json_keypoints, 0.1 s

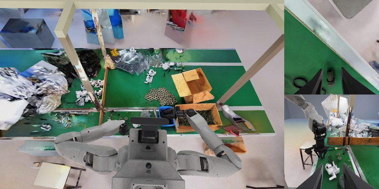R 408 -159 264, -5 100 0, 100 5 0, 32. L 313 184 23, -1 -1 -100, -74 67 0, 29. Camera -108 38 1422, 51 0 -86, 3 -100 2
{"right": {"points": [413.9, -278.4, 264.1, 382.1, -159.8, 263.7, 433.6, -157.2, 263.8]}, "left": {"points": [313.8, 185.3, 143.0, 294.5, 201.0, 23.1, 331.0, 167.8, 23.0]}}

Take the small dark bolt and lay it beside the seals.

{"right": {"points": [414.0, -278.7, 264.3, 381.9, -160.1, 263.8, 434.2, -157.5, 263.9]}, "left": {"points": [318.2, 187.4, 191.0, 299.6, 203.1, 70.9, 337.1, 169.7, 71.2]}}
